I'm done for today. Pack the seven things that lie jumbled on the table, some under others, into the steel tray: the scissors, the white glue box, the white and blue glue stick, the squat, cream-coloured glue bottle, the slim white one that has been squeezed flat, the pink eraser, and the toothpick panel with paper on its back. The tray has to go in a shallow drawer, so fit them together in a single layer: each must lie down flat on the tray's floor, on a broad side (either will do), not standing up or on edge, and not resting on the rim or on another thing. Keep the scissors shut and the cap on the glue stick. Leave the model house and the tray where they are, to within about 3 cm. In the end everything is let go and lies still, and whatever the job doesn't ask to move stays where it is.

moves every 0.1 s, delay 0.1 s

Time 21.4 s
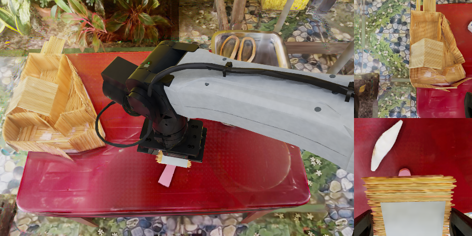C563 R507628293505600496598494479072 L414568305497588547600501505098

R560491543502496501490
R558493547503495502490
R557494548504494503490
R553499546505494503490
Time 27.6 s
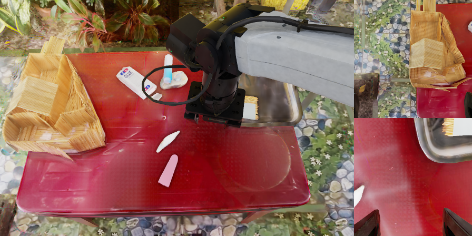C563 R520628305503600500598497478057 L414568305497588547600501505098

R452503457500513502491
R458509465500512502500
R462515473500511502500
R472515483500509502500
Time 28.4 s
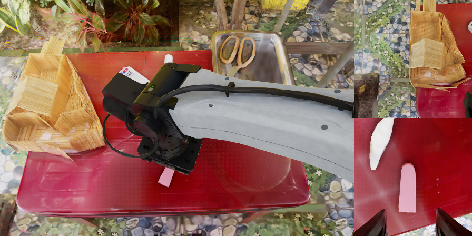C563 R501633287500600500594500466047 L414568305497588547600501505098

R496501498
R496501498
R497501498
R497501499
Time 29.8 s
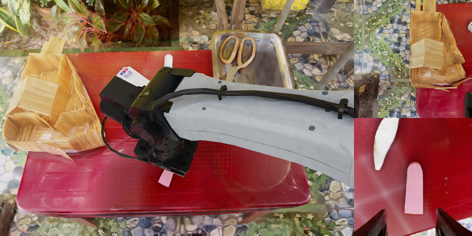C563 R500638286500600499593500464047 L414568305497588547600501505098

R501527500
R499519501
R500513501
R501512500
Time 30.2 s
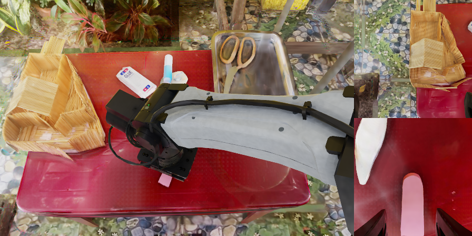C563 R500644286499600499593500463047 L414568305497588547600501505098

R503511499
R504510499
R505508498
R504507498
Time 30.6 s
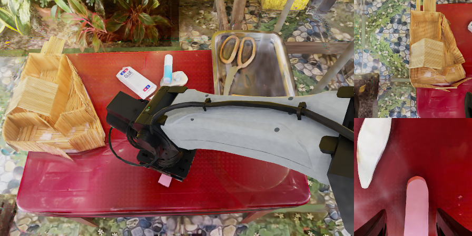C563 R499645287499600500593501463047 L414568305497588547600501505098

R505507498
R505507498
R505506498
R503503499
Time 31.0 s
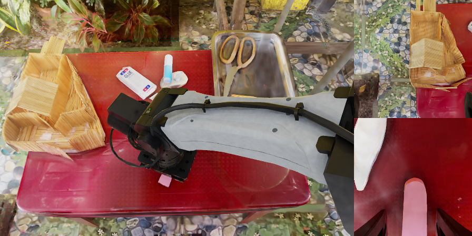C563 R500647286499600499593500463047 L414568305497588547600501505098

hold
hold
R500500501501500500464
R500500501501500500464
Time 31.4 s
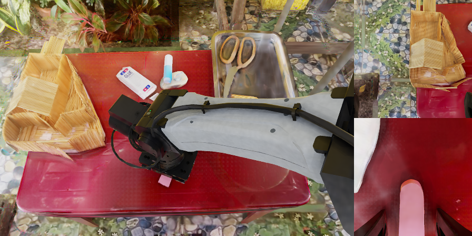C563 R500647286500600499593500463029 L414568305497588547600501505098

R500500501501500500482
R500499501501500500490
R500499501501500500490
R500499501501501500490
R500493501
R500488501
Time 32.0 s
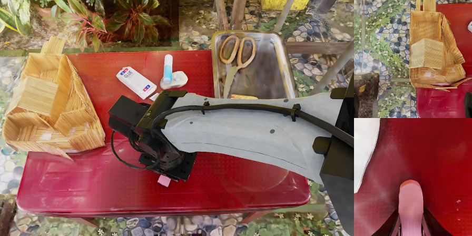C563 R500647286500600499593500463022 L414568305497588547600501505098

R500475501
R500462500
R502449503500502501490
R506441505501504502490
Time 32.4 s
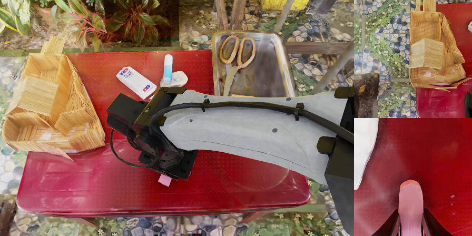C563 R500643286501600499593498462022 L414568305497588547600501505098

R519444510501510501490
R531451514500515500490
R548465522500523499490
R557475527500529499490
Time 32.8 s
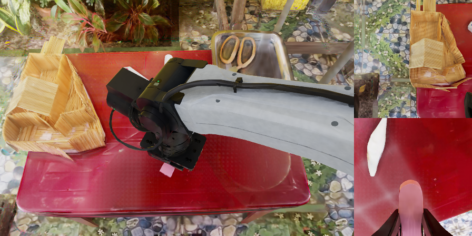C563 R506630290500600500588500452013 L414568305497588547600501505098

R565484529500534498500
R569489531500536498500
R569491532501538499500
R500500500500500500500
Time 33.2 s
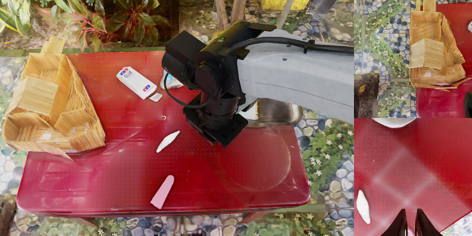C563 R528628301502600499563497423011 L414568305497588547600501505098

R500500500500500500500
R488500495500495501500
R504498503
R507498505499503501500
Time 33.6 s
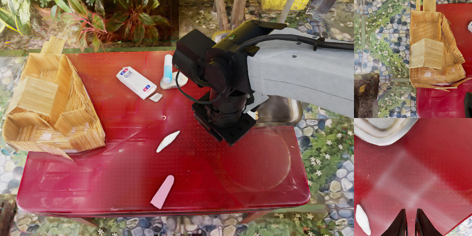C563 R527629301503600500564498423011 L414568305497588547600501505098

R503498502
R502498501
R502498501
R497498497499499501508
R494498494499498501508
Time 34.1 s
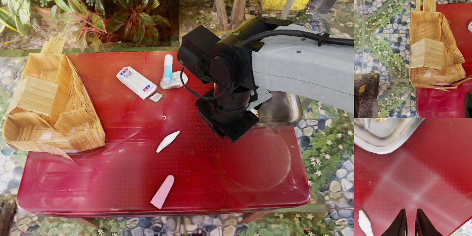C563 R528629301503600499563498423014 L414568305497588547600501505098

R484498485499494502514
R475497477499491502510
R461497465499487502514
R452497458499485503509
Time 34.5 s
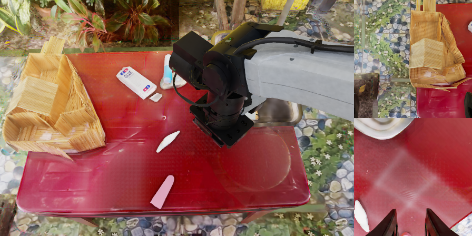C563 R523629297503600499568498427030 L414568305497588547600501505098

R447498455499484503514
R446500456499484504510
R453505463499487503505
R461510469499489502500
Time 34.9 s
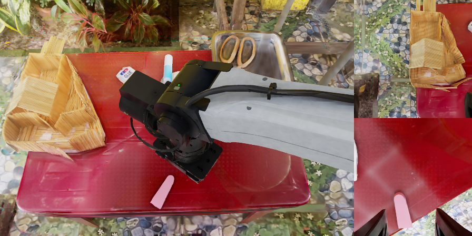C563 R506629280501600499583499444046 L414568305497588547600501505098

R471510480499493502500
R477509487500496503500
R485503494500499503500
R488500497500500503500
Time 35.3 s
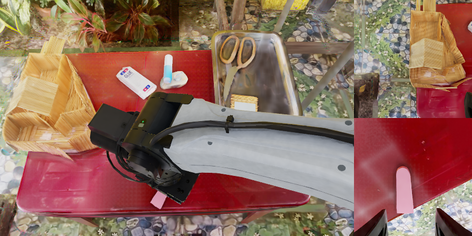C563 R500633275501600499587499450046 L414568305497588547600501505098

R491499498
R492499498
R492499498
R492499498
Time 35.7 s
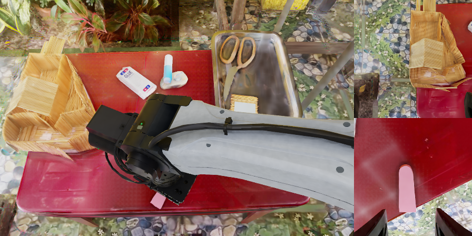C563 R499633275500600499586499450046 L414568305497588547600501505098

R494499498
R496500498
hold
hold
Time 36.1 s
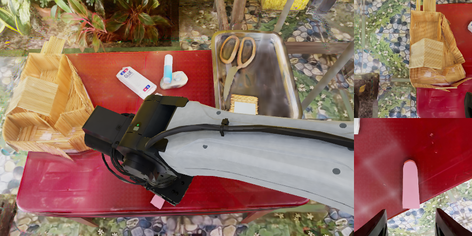C563 R498632274499600498587500450046 L414568305497588547600501505098

hold
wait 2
R500516499
R499531498501499499500
R501538498
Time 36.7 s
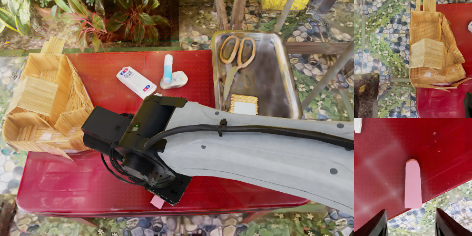C563 R496635274498600499587501450046 L414568305497588547600501505098

R503538498
R502526501
R501517503
R501512502
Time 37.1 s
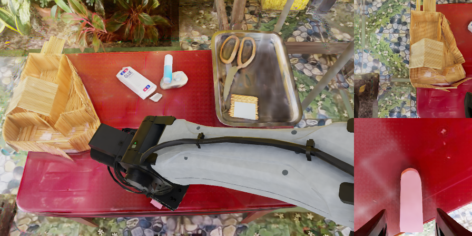C563 R497644273499600498587500451046 L414568305497588547600501505098

R504511501
R506510500
R507509500
R507508500
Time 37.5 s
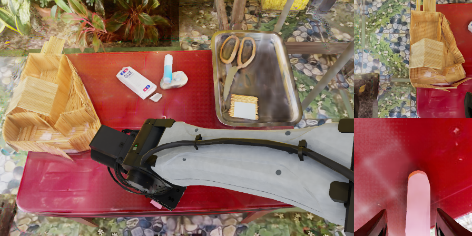C563 R495645274497600499587502451046 L414568305497588547600501505098

R507507500
R508506499
R509506499
R509506499
R509505499
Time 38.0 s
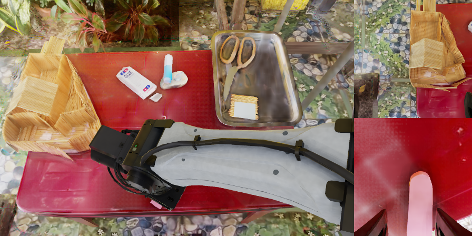C563 R495646274497600499587502451046 L414568305497588547600501505098

R507504500
R504501501
R502501502
R502500502
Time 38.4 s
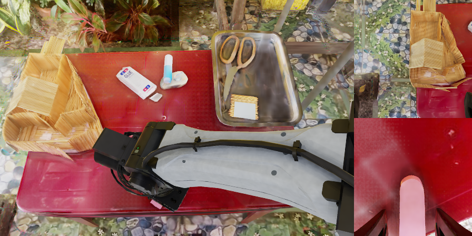C563 R497647274499600499587500451046 L414568305497588547600501505098

hold
R501500501501500500470
R501500500500500500470
R499500501500500500484
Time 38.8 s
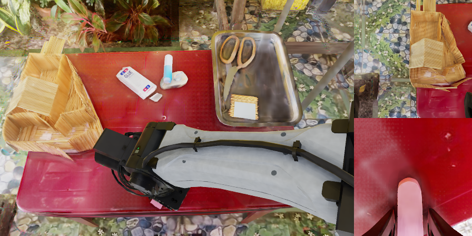C563 R497647274500600499587500451027 L414568305497588547600501505098

R500500500500500500495
R500500500500500500495
R500500500500500500495
R500500500500500500505
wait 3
R500494500
R500488500
R500475500
R500463500
R501450504501502501500
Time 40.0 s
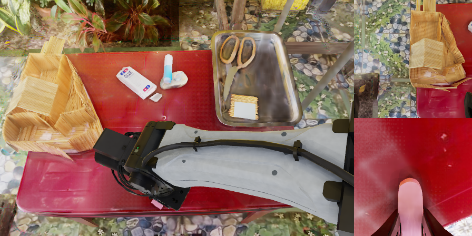C563 R498646273501600499587498451022 L414568305497588547600501505098

R505442506501504502500
R519444513501509502500
R531450519501514501500
R548464529500521499500
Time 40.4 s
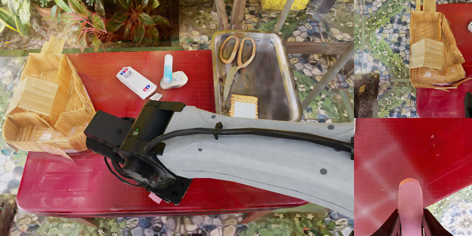C563 R499633276499600500585500447022 L414568305497588547600501505098

R557477534500525498500
R567487538500529498500
R570491540500531498500
R569490543501533499500
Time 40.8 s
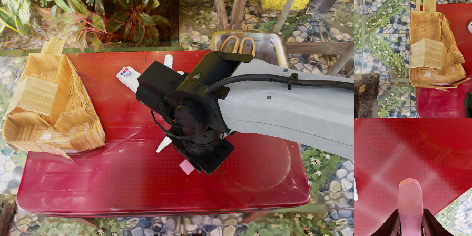C563 R521628290502600499563498423022 L414568305497588547600501505098

R567489544503533500500
R567490543503532500500
R567492542503531500500
R563496541503530500500
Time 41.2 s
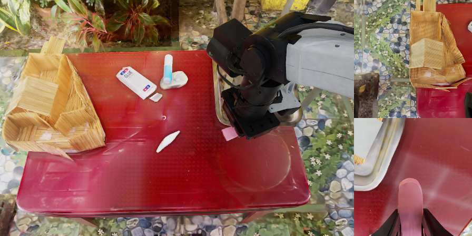C563 R544628306503600499530498405022 L414568305497588547600501505098

R559501540504528500500
R547507535504523500500
R538512533503519500500
R524510526503513500500
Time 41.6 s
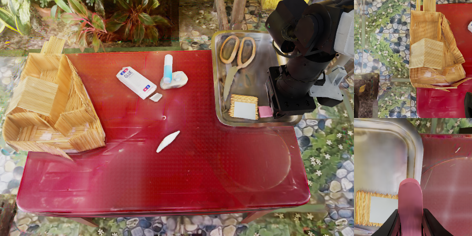C563 R561630315504600498504498400022 L414568305497588547600501505098

R515506522504510500500
R506500517505506500500
R502496513504503501500
R501495510504502501500
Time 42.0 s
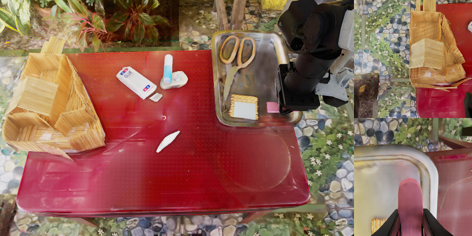C563 R567634319504600498494498400022 L414568305497588547600501505098

R500495509503501501500
R499495508
R500495507
R500496506
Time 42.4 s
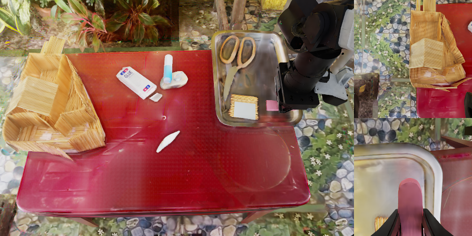C563 R566633320504600500494500400022 L414568305497588547600501505098

R500498503
hold
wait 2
R500508501
R500517500
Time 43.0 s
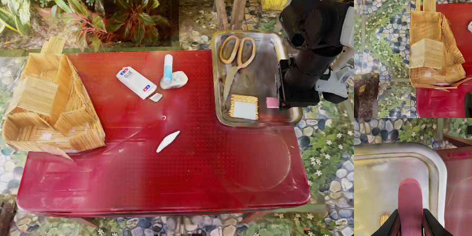C563 R566633321504600501493502400022 L414568305497588547600501505098

R500525499
R500530496
R500526496
R500520498
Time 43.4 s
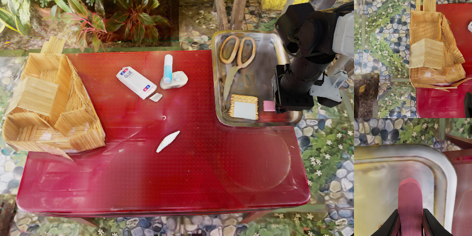C563 R566639322504600501493501400022 L414568305497588547600501505098

R500513498
R500511497
R501510495
R501510494
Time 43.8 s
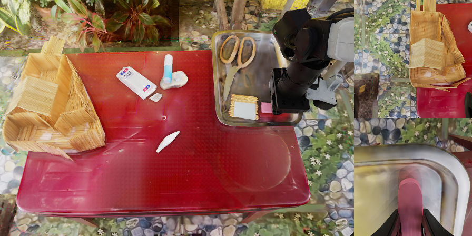C563 R566642323503600503493503400022 L414568305497588547600501505098

R501508493
R501507493
R501506493
R501506492
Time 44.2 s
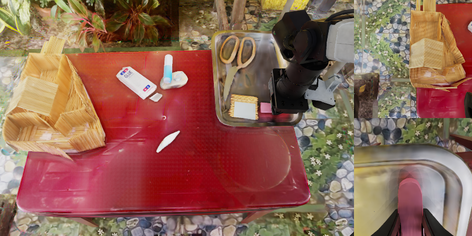C563 R566643323503600503493503400022 L414568305497588547600501505098

R501505493
R500503496
hold
hold
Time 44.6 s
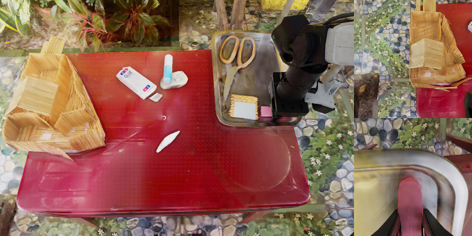C563 R567644321504600501493501400022 L414568305497588547600501505098

R499500500500500500514
R499500500500500500506
hold
hold
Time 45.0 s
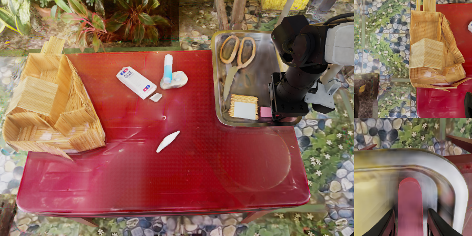C563 R567644321504600501493501400030 L414568305497588547600501505098

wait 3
R500494500
R500488500
R500476500
R500464501
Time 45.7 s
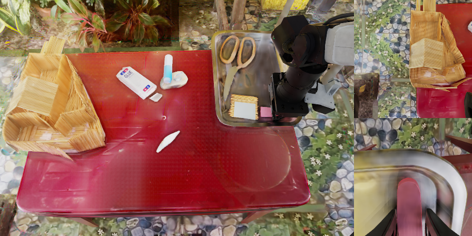C563 R567644321504600500493500400028 L414568305497588547600501505098

R495454500501498500500
R491448497502497501500
R479453491501492501500
R467460486500488501500
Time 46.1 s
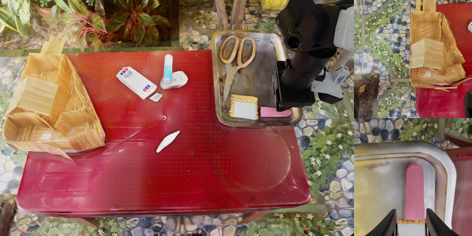C563 R565634323504600501494502400028 L414568305497588547600501505098

R450473480498482501500
R439482477498478501500
R429486476499474502505
R424490476498473502505
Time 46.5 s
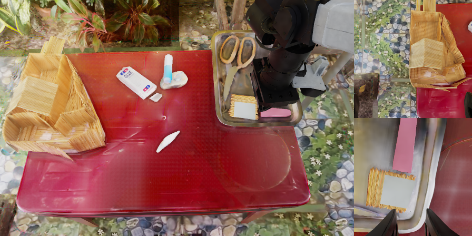C563 R549628318503600501514501401029 L414568305497588547600501505098

R422495477498472502506
R423498477497471501500
R428503477497472501505
R431505478498473501500
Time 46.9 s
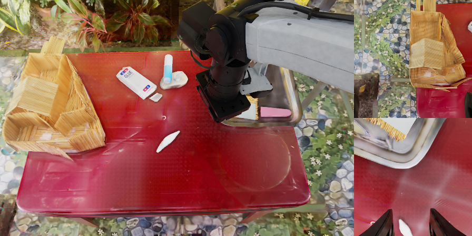C563 R519627310501600502546501411037 L414568305497588547600501505098

R444510481498477501500
R453512483498480501500
R468510488498485501500
R477507493499489501500
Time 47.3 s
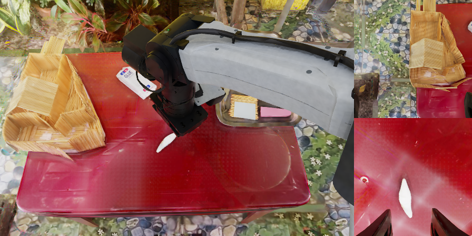C563 R504632305500600500562500421038 L414568305497588547600501505098

R486501496500493501500
R491497498500495502500
R493495498501496502500
R493495498501496502500
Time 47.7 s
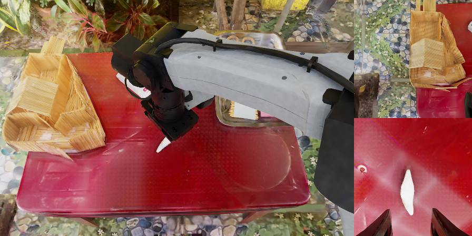C563 R501634304501600499566499425038 L414568305497588547600501505098

R493495498501497502500
R494495499501497502500
R494495499501497502500
R495496500
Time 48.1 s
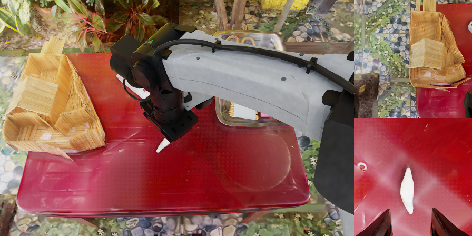C563 R500634304501600499567499426038 L414568305497588547600501505098

R497496501
R498497500
R499497500
R499497500
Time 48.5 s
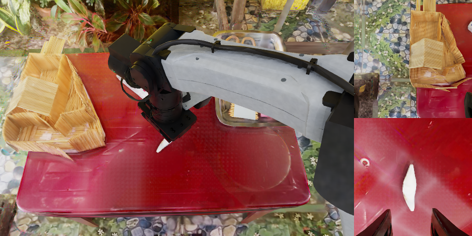C563 R500634304500600500568500427038 L414568305497588547600501505098

R500497500
R500498501
R500498500
R500498500
R500498500
R500498500
R500498500
R500498500
R500511501
R500524502
R501532501
R502535500
R501531501
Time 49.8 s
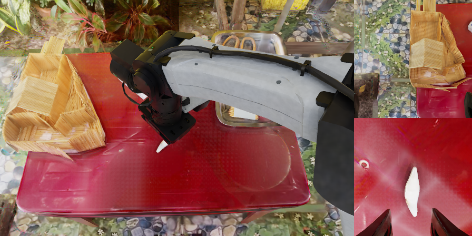C563 R499638304498600501568502427038 L414568305497588547600501505098

R501529501
R503527499498501497500
R505527498497501496500
R507526496496501495500
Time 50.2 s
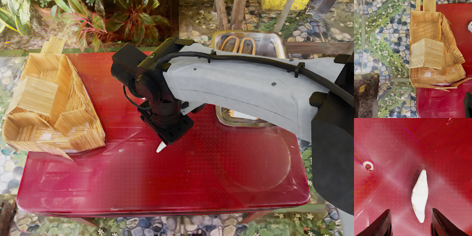C563 R497640305495600503568505427038 L414568305497588547600501505098

R508525496496501495500
R508524496496501495500
R508523495496501495500
R508522495496501495500
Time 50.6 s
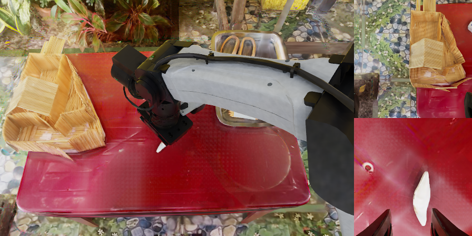C563 R497641305495600503568506427038 L414568305497588547600501505098

R509522495496501495500
R509522495496501495500
R508519496496501496500
R505511498498500497500
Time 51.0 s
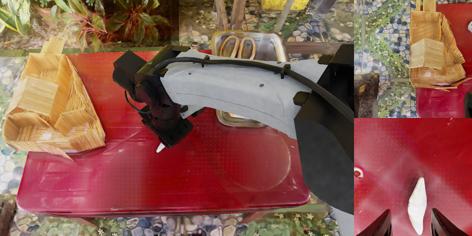C563 R498645304498600501568502427038 L414568305497588547600501505098

R501502501
R501498502
R500498502
R500498502
R500498502
R500498501
R500498501
R500498501
R500498501
hold
R500498501500500500495
R500499501500500500495
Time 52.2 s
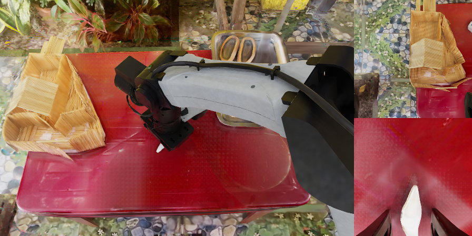C563 R499647304500600499568500427037 L414568305497588547600501505098

R500499501500500500495
R501500500500500500495
R501500499500500500495
R501500499500500500495
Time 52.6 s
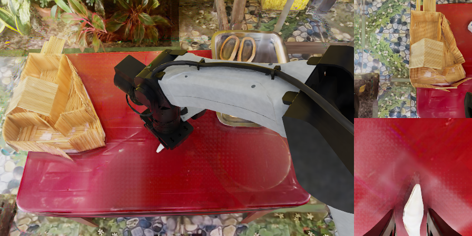C563 R499647304499600499568500427030 L414568305497588547600501505098

R501500499500500500495
R501500500500500500495
R501500500500500500495
R501500499500500500495
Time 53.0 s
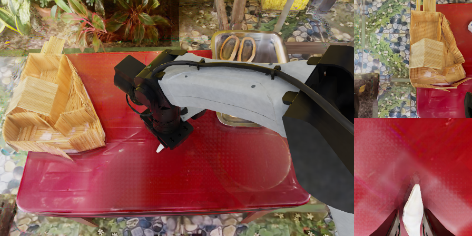C563 R499647304499600499568500427022 L414568305497588547600501505098

R501500499500500500495
R501500499500500500495
R501500500500500500495
R501500500500500500495
